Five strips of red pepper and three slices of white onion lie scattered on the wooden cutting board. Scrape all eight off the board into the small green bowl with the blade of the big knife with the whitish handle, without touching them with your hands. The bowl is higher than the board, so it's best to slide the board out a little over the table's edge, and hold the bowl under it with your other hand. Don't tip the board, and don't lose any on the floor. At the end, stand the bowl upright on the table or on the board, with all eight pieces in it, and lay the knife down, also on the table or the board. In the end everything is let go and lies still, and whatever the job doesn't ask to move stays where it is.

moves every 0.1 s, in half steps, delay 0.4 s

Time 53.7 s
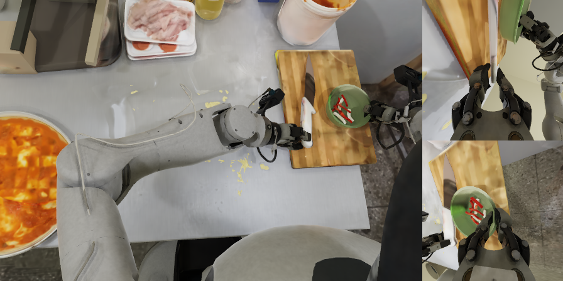C573 R633701334481582553595530488003e678619235 L590701311590543505543410503012e466648275

hold
hold
R500500500500498500519 L500500500500500500518
R500500500500498500519 L500500500500500500518
R502500500498500500515 L500498500500500500515
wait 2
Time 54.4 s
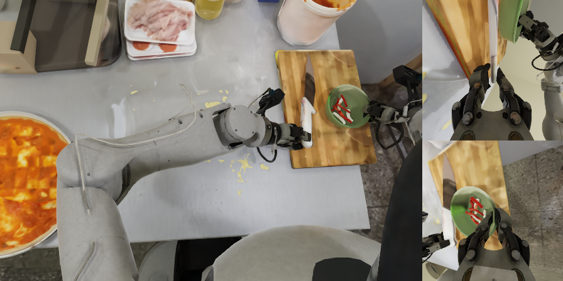C573 R633701335480582553595530488006e678619236 L590701311590543505543410503014e466648275

hold
hold
R506478499 L498500502497500516500
R513456498 L496502501496500532500
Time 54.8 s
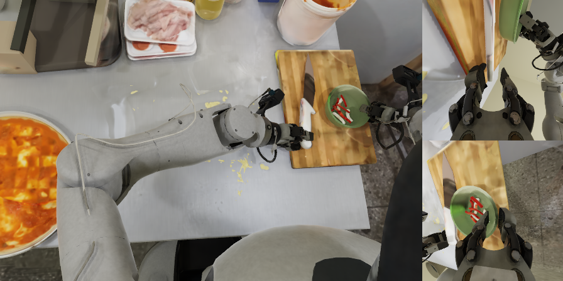C573 R633702334481583553595530488021e678619236 L590701311590543505543410503029e466648275

R518444501 L498494502500502536500
R518444501 L494496497499502538500
R518444499 L486498498499502538500
R518444499 L482498497500502536500
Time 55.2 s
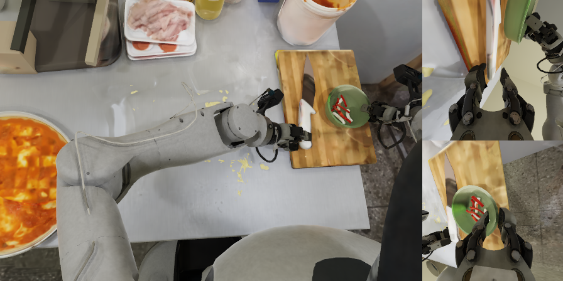C573 R634698334480583552595530488021e679618234 L589703311584554505554416506029e467646277

R512466502 L474492499498502536500e523464520
R506488503 L468486498497502538500
R500500498 L467458500500502524500
L472440499502502513500
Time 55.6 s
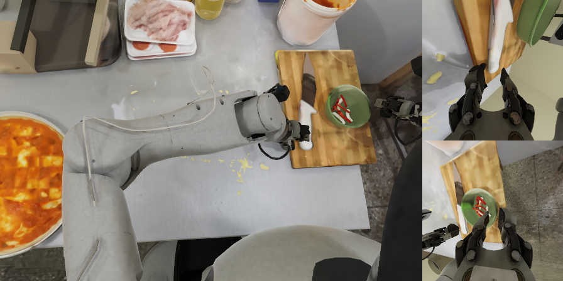C573 R637687334480583552595530488021e679618230 L586703311565576503575435507029e471638282

L469444501501500508500
L482464501e486450510
L489470502e490446510
L487472506
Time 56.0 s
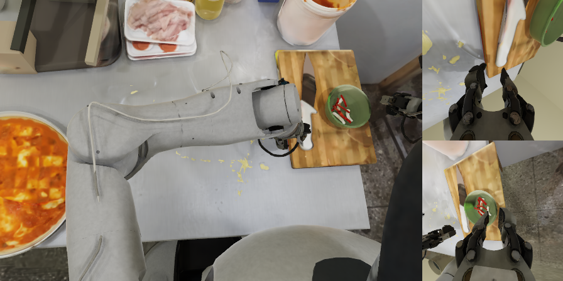C573 R637686334480583553595530488021e679618229 L579697310549587501587451507029e473630285

L489470504
L491476503
L496478501e497456506
L496482501e501448506
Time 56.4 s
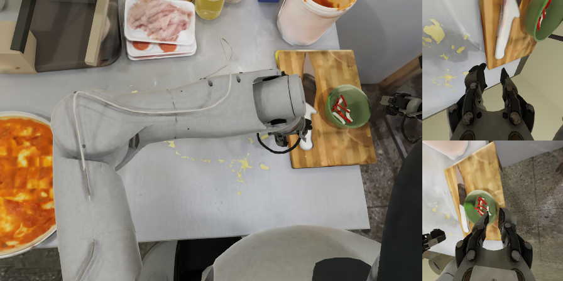C573 R637686334481583553595530488021e679618229 L577689310548588501587452507029e471622286

L491488507
L493490503
L494490501e502464500
L494488501e504456501
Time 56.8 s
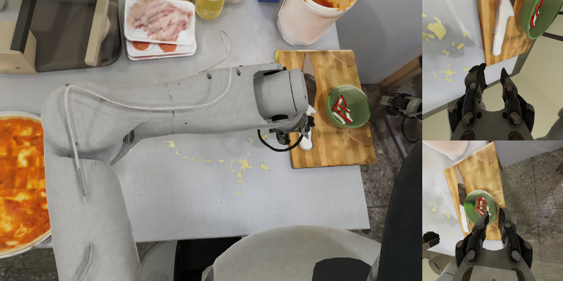C573 R637686334481583553595530488021e679618229 L576685310549587501587452507029e470616287

L493492505
hold
Le504490501
Le504490501
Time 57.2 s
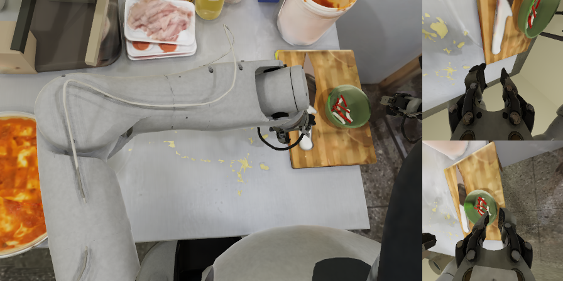C573 R637686334481583553595530488021e679618229 L575682310548587501587452507029e470610287

hold
hold
hold
hold
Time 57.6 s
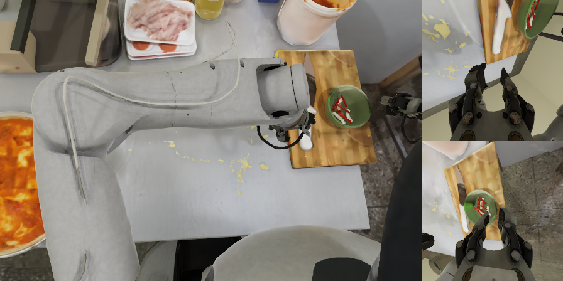C573 R637686334481583553595530488021e679618229 L574682310548588501587452507029e470607287

hold
hold
hold
hold
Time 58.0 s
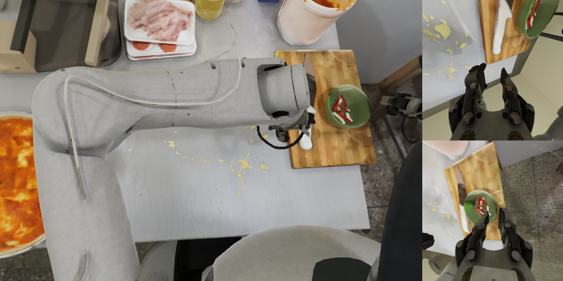C573 R637686334481583553595530488021e679618229 L574682310548588501587452507029e470607287

hold
hold
hold
hold
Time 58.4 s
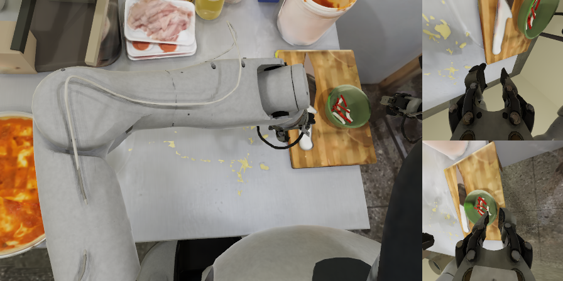C573 R637686334481583553595530488021e679618229 L574682310548588501587452507029e470607287

hold
hold
hold
hold
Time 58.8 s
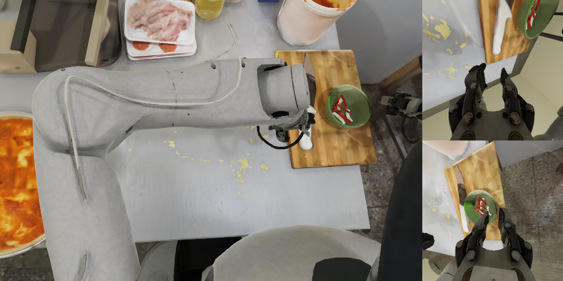C573 R637686334481583553595530488021e679618229 L575682310548588501587452507029e470607287

done
